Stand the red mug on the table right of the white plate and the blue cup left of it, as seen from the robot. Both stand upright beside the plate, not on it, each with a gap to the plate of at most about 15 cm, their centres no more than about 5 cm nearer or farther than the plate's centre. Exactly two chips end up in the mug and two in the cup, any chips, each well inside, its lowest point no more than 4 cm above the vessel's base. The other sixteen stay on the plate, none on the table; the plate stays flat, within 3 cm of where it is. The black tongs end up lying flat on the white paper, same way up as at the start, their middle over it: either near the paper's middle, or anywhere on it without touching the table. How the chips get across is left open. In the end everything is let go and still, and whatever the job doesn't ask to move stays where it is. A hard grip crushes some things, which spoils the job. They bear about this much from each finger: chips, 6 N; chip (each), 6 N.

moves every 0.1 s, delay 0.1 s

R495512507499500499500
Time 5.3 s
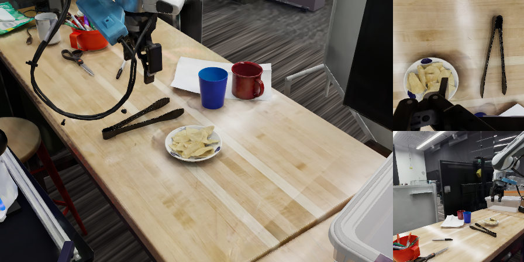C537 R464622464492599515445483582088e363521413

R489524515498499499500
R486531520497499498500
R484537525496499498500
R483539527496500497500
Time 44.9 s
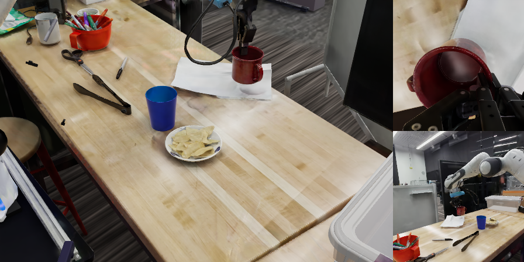C537 R529647538502599486476514596008e431559478

R501502501
R501502501
hold
hold
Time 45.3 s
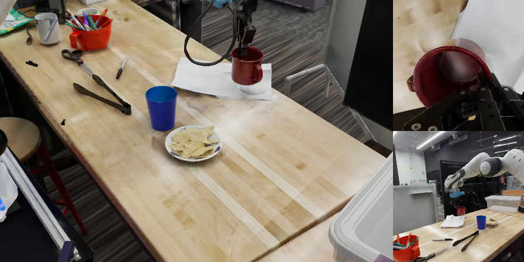C537 R529648538502599486475514596008e431559478

hold
R502500501
R502500501
R502500501
R502490486501508499493
R503479472501516499493
R502476458501521499493
R498475451501523500493
R493479453501522501493
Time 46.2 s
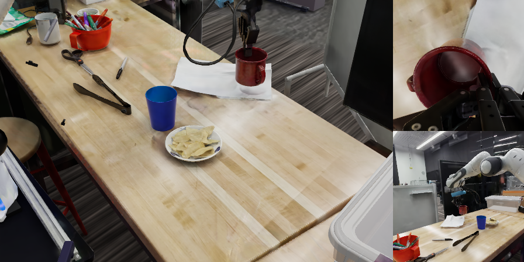C537 R532645531503599485486516598008e431557476

R489486453502521501493
R486491453502520502493
R486494452502520501493
R487496451502521501493
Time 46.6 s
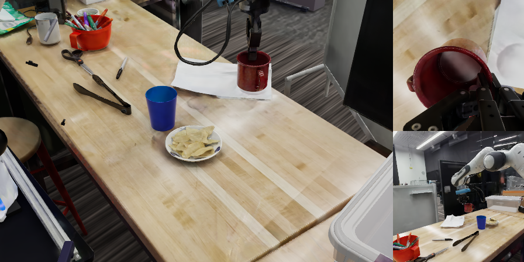C537 R533641517500599484504516599008e429550471

R488496451502521500493
R488496453503521500493
R488496453503521500493
R488496453503521500493
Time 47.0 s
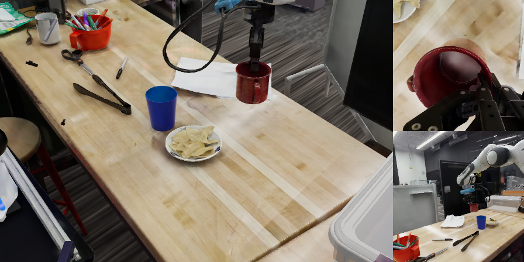C537 R533641501497599484521517596008e427545466

R489496454503521500493
R489496454503521500493
R489496454503522500493
R489495455503522500493
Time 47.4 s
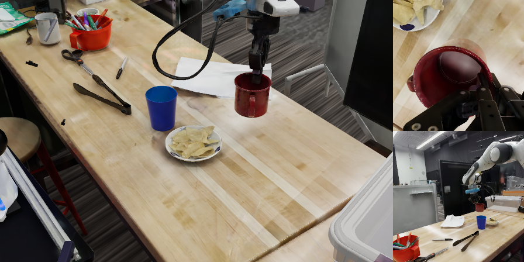C537 R532641486494599485537516591008e426541461

R490495455503521499493
R490495455503521499493
R490496455503521499493
R490496471503516500493
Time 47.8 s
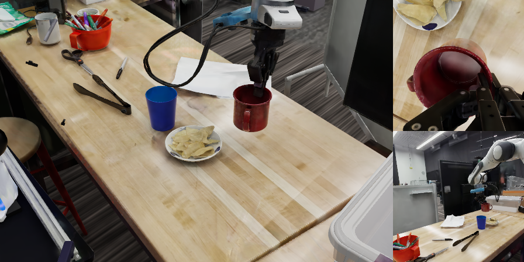C537 R532641471492599486553516583008e425538457

R490496471502516500493
R491496470502517499493
R491496463502519499493
R492496472503515499493
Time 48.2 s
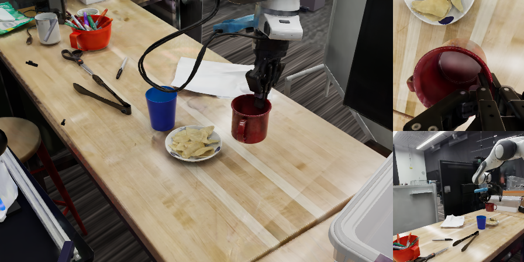C537 R531641460490599487564516575008e425536454

R492500470503517499493
R493505469503520499493
R493507471502519499493
R493517474502515499493
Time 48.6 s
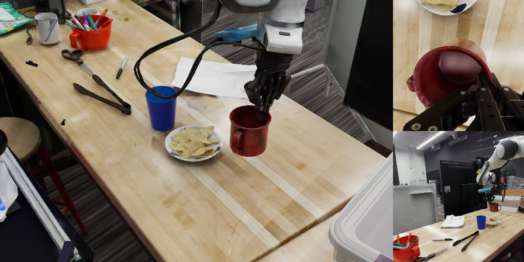C537 R531642449489599489574516565008e425536451

R494524480502511499493
R494528486502509499493
R496523493501507499493
R498521498501505499493
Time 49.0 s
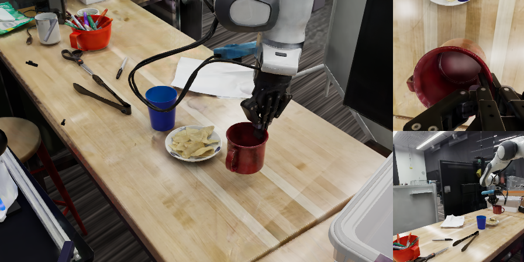C537 R529648441488599491579515559008e426536449

R499519501501504499493
R500517503502504500493
R500516503502504500493
R500513503502503500493
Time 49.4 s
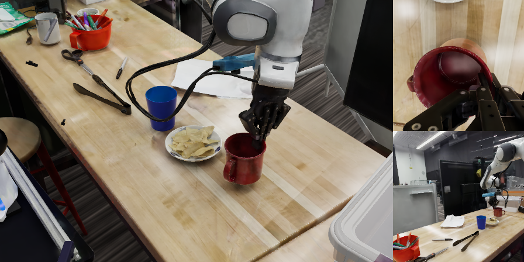C537 R529654440488599490580515558008e428538450

R501511503502503499493
R500510503502503499493
R500510503502502499493
R500510503502502500493
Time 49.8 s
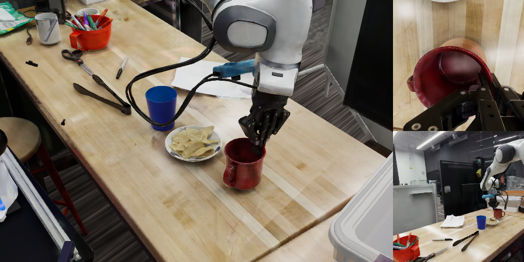C537 R529657440488599490581515557008e429539451

R500509504502502500493
R500506504502502500493
R500504503502502499493
R501502503502502499493
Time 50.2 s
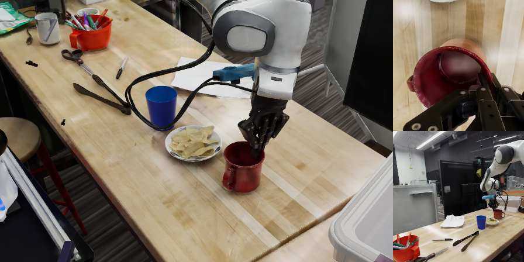C537 R529659440488599490581516557008e430540451

R500501503502502499493
R500501503502502500493
R499501503502502500493
R499501503502502500493
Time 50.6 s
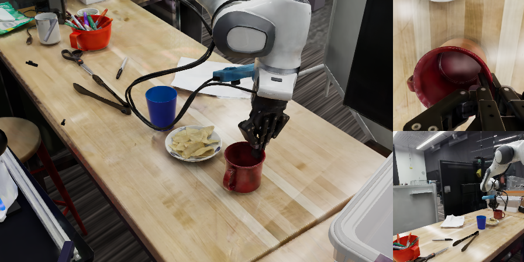C537 R529660440488599490581515557008e430540451

R499500503
R499500503
R499500503
R499500503
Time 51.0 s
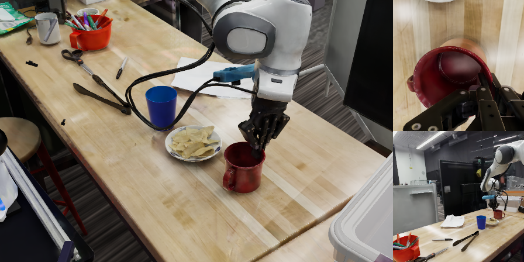C537 R529660440488599492581515556008e430540451

R499500503
R499500502
hold
hold
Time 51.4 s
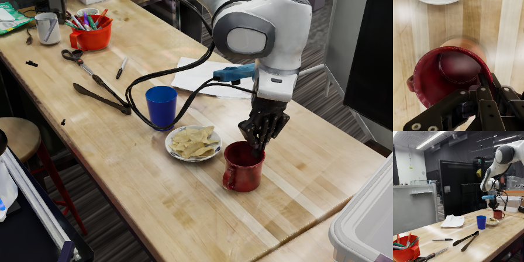C537 R529660441488599492582514556008e430540451

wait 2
R499500500500501500540
R499500500500500500540
R499500500500500500538
R500500498500500500529
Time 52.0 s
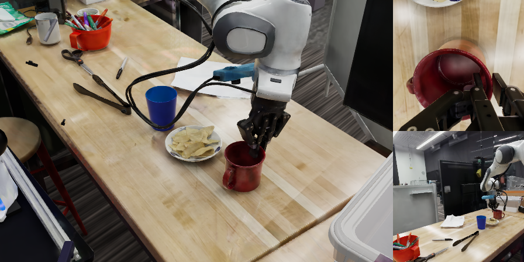C537 R529660442488599493582514555023e430540451

R500499497499500500520
R500499497499500500512
R500499498
R500499498
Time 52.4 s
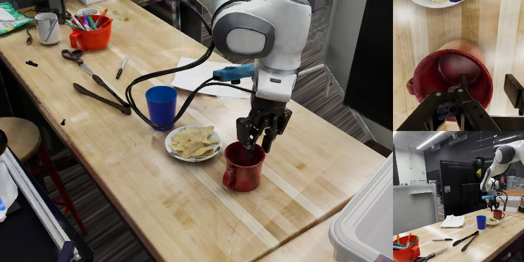C537 R529660442488599493582514555048e430540451

R500499498
R500499498
R500499498
R500499498
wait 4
R496477503
R492454507
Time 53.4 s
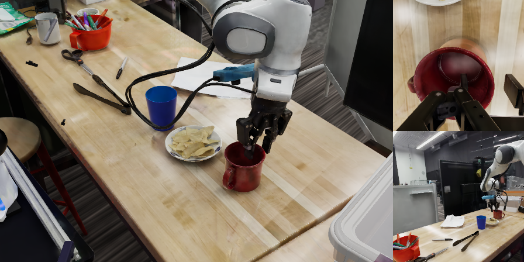C537 R529660441488599492582514555048e429539450

R481450516503499501500
R468455525506499503500
R458467529507499504500
R462481522505499504500
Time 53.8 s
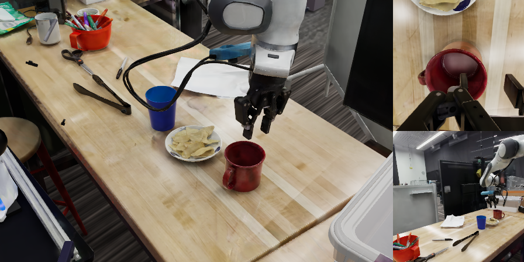C537 R527647445490599494582512556048e423534448

R460491523505499504500
R458495525505498505500
R455497529506498505500
R462496525505499504500
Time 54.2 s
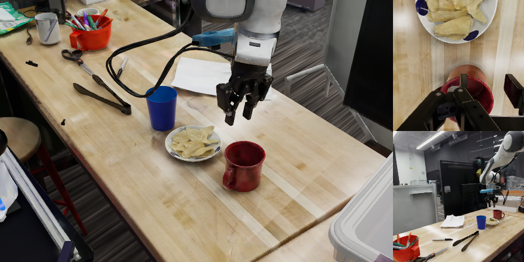C537 R517644452487599498580511558048e416529446

R461495527506499503500
R461494528506499503500
R458494532507499503500
R466494527506499502500
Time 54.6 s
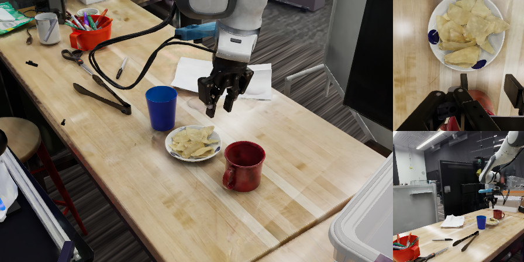C537 R506644459484599502579512560048e410525443

R465494528506499502500
R464494530507500502500
R461495533508500502500
R468495529507500501500
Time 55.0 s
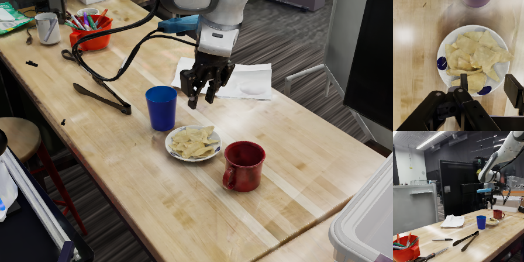C537 R496643466481598506577511562048e404523440

R468495530508500501500
R466495531508500502500
R463495534508501502500
R470495529507501502500
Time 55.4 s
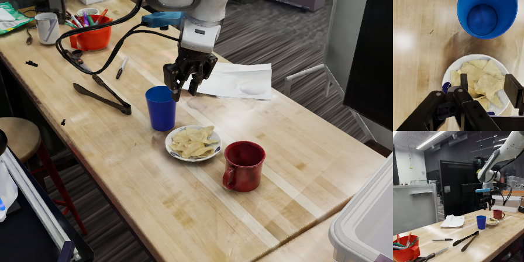C537 R486642474479597510576510564048e399521437

R469494531508501501500
R467494532508501502500
R463494535509501502500
R470494529507501502500
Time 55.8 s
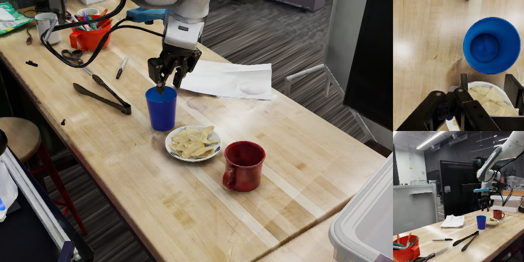C537 R477641482476596514575509566048e395520434

R469494530507501502500
R468493531508501502500
R464493535508501502500
R471494529507501502500
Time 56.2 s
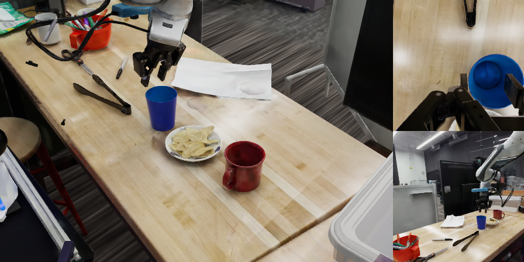C537 R467641489474595519574507567048e391519432

R470494530507501502500
R468495531508501502500
R465495534508501502500
R471496529507501502500
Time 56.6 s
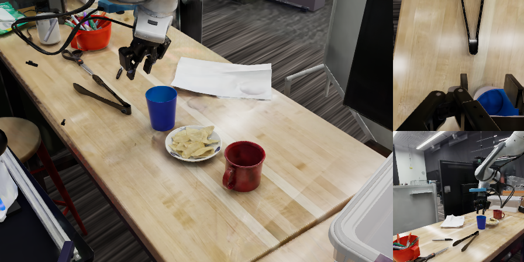C537 R458640497471593523572506569048e387518430

R470498530507501502500
R469500531507501503500
R467503533507501503500
R472502529507501502500
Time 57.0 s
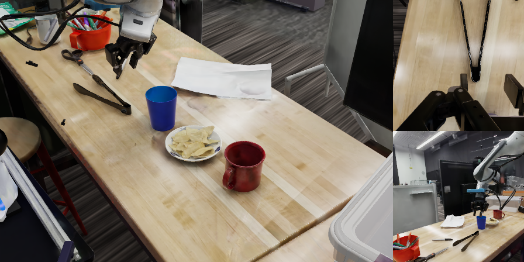C537 R448641505469591527572504570048e385518428

R476504526506501502500
R480504522506501502500
R483504520506501502500
R486504518506500501500
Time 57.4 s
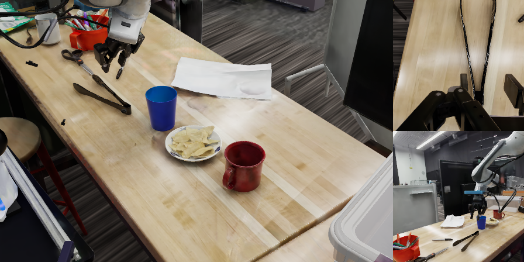C537 R440643511466589530571504570048e385518429

R489503517506500501500
R491503515505500501500
R493502514505500501500
R495502513505499500500
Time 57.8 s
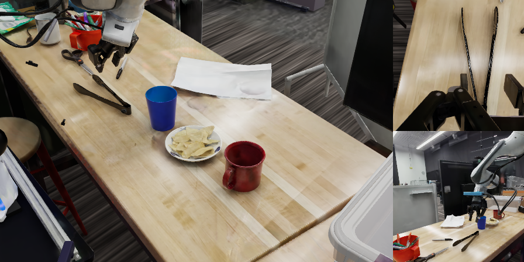C537 R436645514465588532572503570048e385518429

R495503513504499500500
R495503513504499500500
R497503512504499500500
R500502511504500500500
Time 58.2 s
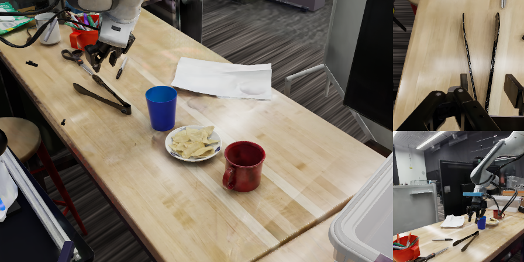C537 R433645516465588533571502570048e385518429

R502501509503500500500
R503501508503500500500
R503501508
R503501508
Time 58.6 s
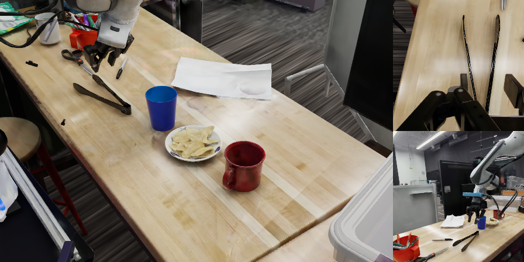C537 R433645516465587534571502570048e385518429

R503501507
R503501505
R503500504
R503499503
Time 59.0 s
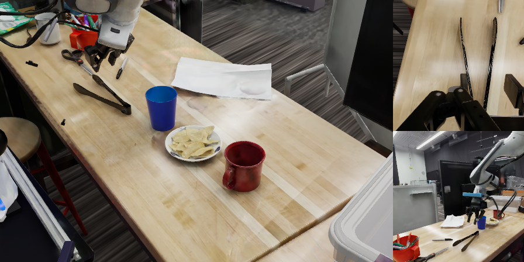C537 R433646517465587535571500570048e385518430

R502499503
R501499502
hold
hold
